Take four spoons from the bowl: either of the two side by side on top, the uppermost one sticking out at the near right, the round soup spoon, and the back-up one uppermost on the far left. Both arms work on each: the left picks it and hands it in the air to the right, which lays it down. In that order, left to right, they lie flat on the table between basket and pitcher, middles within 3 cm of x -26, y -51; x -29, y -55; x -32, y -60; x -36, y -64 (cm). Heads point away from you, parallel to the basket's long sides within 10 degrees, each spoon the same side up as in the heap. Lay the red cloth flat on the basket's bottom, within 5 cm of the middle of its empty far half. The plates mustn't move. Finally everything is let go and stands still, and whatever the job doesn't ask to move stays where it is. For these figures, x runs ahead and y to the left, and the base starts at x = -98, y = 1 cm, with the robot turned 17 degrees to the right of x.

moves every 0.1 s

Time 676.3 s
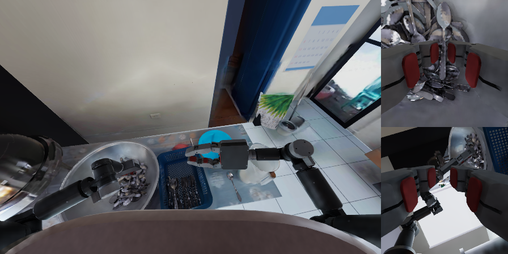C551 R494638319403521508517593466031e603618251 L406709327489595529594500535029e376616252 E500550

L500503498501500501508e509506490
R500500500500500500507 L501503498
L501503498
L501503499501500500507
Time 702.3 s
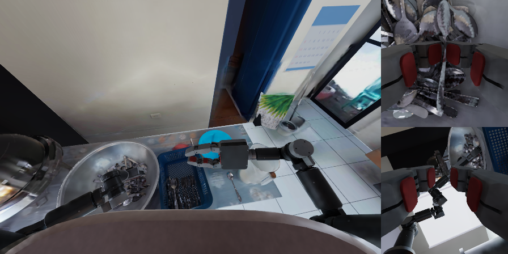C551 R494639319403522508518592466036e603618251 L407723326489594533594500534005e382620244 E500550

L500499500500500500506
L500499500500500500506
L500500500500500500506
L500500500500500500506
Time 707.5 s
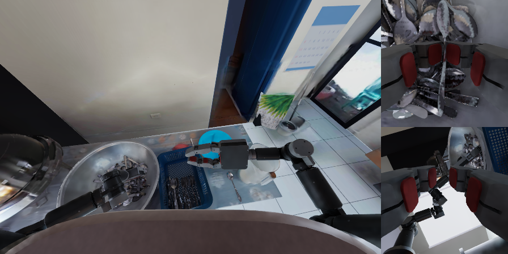C551 R494639319403522508518592466032e603618252 L407723326489594533594500534005e382620244 E500550

L500499500500500500506
L500500500500500500505
L500500500500500500505
L500499500500500500505
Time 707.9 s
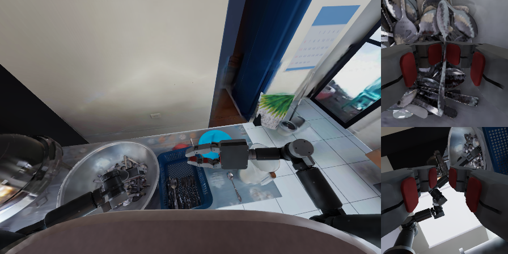C551 R494639319403522508518592466029e603618252 L407723326488594533594500534005e382620244 E500550

R500499500500500500505 L500499500500500500505
hold
hold
hold
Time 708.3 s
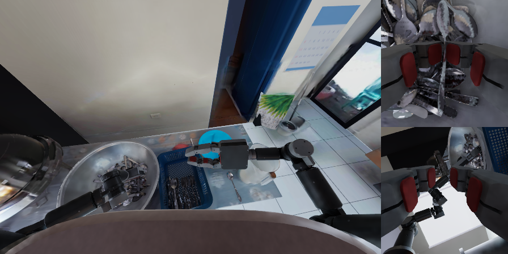C551 R494639319403522508518592466035e603618252 L407723326488594533594500534005e382620244 E500550

hold
hold
hold
R500500500500500500505
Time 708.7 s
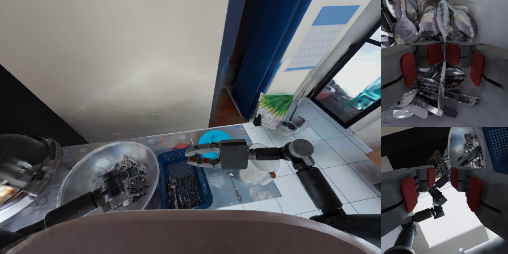C551 R494639319403522508518592466035e603618252 L407723326488594533594500534005e382620244 E500550

L500498500
L500497500
R500499500500500500506 L500497500
L501496500500500500505
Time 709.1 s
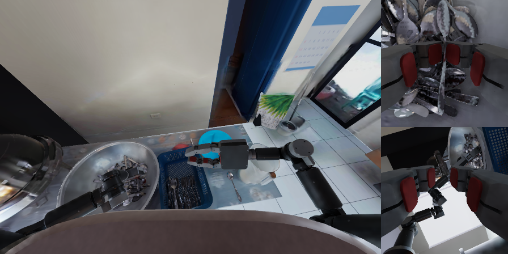C551 R494639319403522508518592466032e603618252 L406723326488594532594500534006e382620244 E500550

L500496500500501500505
R500500500500500500505 L500496500500501500505
L500498500500500500505
L501499500500500500506
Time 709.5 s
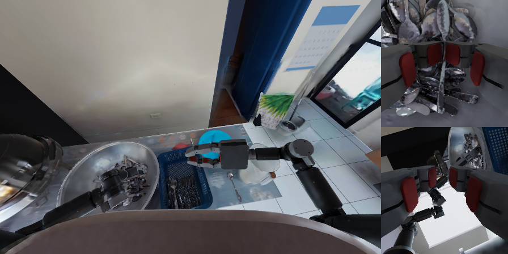C551 R494639319403522508518592466031e603618252 L406722326488594532594500534004e381620244 E500550

L501499500500500500507
R500499500500500500506 L500499501500500500506
L500499500500500500505
L500499500500500500507
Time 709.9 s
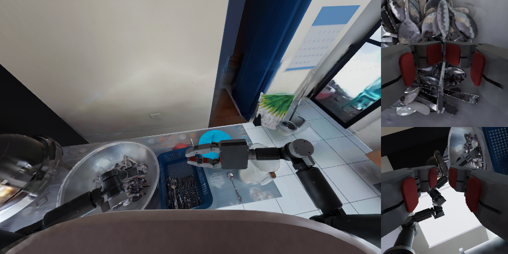C551 R494639319403522508518592466032e603618252 L406722326488594532594500534005e381620244 E500550

R500500500500500500505 L500500500500500500506
L500500500500500500506
L500500500500500500505
L500499501500500500507
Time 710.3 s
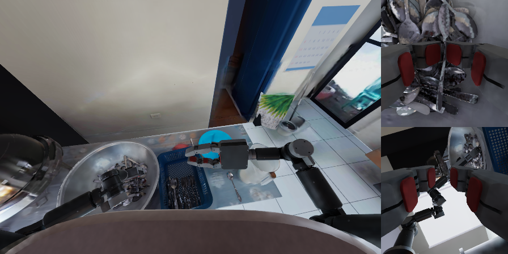C551 R494639319403522508518592466035e603618252 L406722326488594532594500534005e381620244 E500550

L500499500500500500505
L500500500500500500507
hold
R500500500500500500506 L500499500500500500507
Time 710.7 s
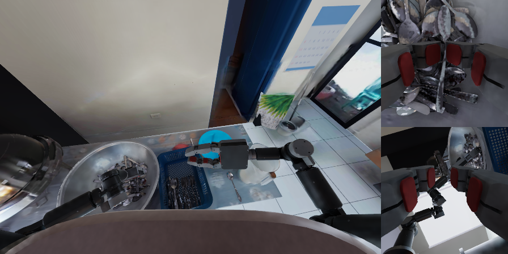C551 R494639319403522508518592466036e603618252 L406722326488594532594500534005e381620244 E500550

L500499500500500500505
L500500500500500500507
L500500500500500500506
L500499500500500500505
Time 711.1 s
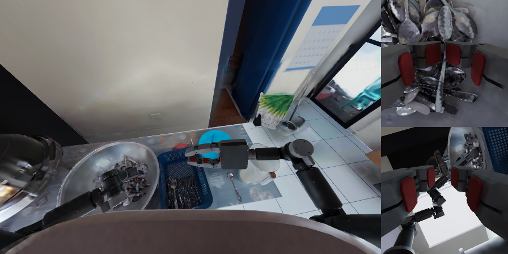C551 R494639319403522508518592466037e603618252 L406722326488594532594500534003e381620244 E500550

L500499500500500500507
hold
R500499500500500500507 L500500500500500500507
hold
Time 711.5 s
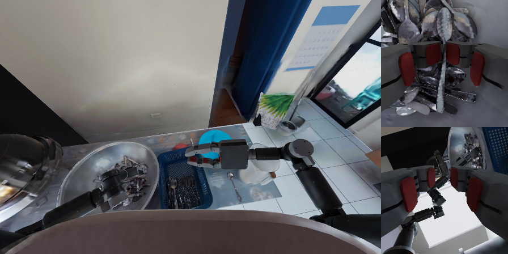C551 R494639319403522508518592466032e603618252 L406722326488594532594500534005e381620244 E500550

L500499500500500500507
R500500500500500500505
L500500500500500500507
hold
